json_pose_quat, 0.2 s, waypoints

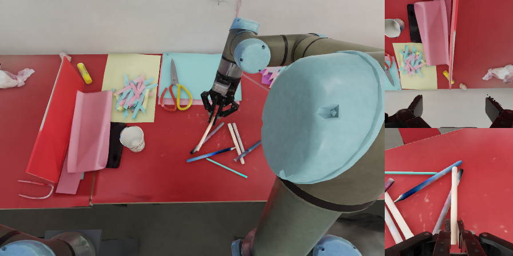R 420 -104 34, -51 25 -83, 44 90 0, 11. L 372 380 406, 45 1 -89, 1 100 1, 87. Camera 70 -22 754, 41 -1 -91, -2 -100 1
{"right": {"position": [0.420, -0.104, 0.034], "rotation": [0.288, -0.218, -0.930, -0.065], "gripper": 0.011}, "left": {"position": [0.372, 0.380, 0.406], "rotation": [0.231, 0.008, 0.973, 0.006], "gripper": 0.087}}

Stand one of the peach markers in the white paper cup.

{"right": {"position": [0.421, -0.103, 0.037], "rotation": [0.285, -0.217, -0.931, -0.067], "gripper": 0.000}}
